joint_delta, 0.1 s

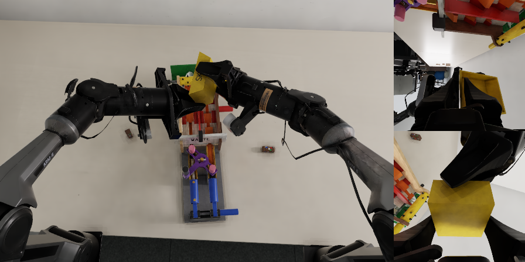R joints 24 92 -58 -70 -39 -48, 358 10 268, 47 85 -25, -8 32 95, 72. L joints -19 87 -57 -77 52 -78, 305 33 248, 25 -86 -44, 96 29 -2, 16. Camera -3 12 840, 38 3 -93, 5 -100 -1

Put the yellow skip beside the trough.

R500500500500500500486 L500501500499500502501
